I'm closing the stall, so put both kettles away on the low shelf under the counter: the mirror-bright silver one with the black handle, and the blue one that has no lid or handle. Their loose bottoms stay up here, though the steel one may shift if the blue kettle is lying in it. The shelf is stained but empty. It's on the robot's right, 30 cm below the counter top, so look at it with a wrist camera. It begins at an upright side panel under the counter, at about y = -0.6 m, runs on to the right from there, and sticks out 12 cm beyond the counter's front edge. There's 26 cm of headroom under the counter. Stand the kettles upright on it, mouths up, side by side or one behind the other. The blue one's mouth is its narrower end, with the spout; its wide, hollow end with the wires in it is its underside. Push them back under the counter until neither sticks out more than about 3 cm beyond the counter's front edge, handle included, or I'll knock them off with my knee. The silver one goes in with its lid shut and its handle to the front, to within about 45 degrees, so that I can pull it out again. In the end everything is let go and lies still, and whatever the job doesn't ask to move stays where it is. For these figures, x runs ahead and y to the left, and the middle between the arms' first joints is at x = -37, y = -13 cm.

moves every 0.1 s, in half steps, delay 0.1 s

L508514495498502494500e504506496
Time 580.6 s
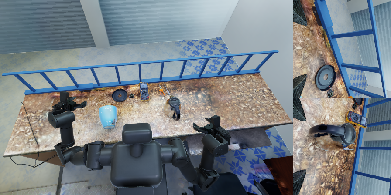C559 R596762360467560573591500541095e586772263 L373761406528557577594500467095e376767298

L535552480491508479500e515520483
L567598454483514459500e530538466
L593626426476518438500e546554445
L605630399473516422500e559558426
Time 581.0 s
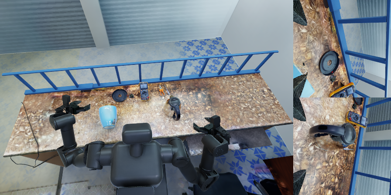C559 R596762360467560573591500541095e586772263 L387777397551553568586470458095e382773291

L604616377474512412500e570556406
L591590362478504408500e579548391
L567560358484494409500e586534381
L539532360488486415500e584516381
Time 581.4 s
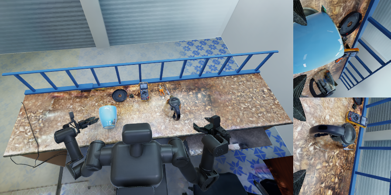C559 R596762360467560573591500541095e586772263 L408793371580516558544419461095e396782272

L513514371491480425500e577502391
L491504389494476439500e568492406
L482500413497478456500e553488427
L484500445498486474500e531490456
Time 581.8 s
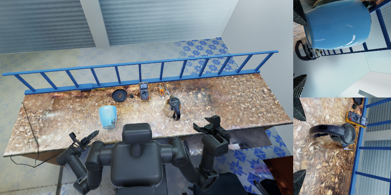C559 R596762360467560573591500541095e586772263 L408793349570482569508406467095e409783255

L493502478499494490500e511494483
L498500494
hold
hold
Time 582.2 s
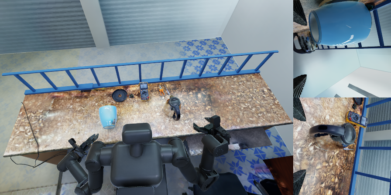C559 R596762360467560573591500541095e586772263 L407793346568479571505406468095e413782251

hold
L517504517498498500460
L534508536496496500460
L541502547496496498460
L541500547496494498466e529514518
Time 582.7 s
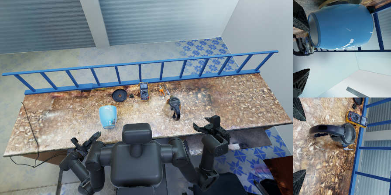C559 R596762360467560573591500541095e586772263 L413796352566482573505404472060e417784253

L535494542500496498482e517508509
L532496532500500500491
L530492532
L528488532
